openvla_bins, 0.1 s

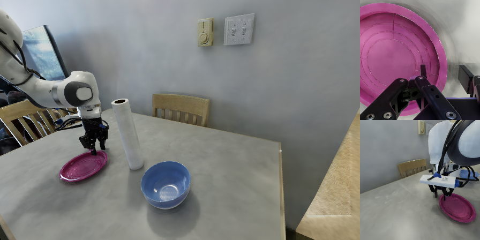R -379 140 683, 3 96 29, 26 -29 92, 48. Camera 429, -8 -89 -45

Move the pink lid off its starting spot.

128 128 128 128 128 128 18
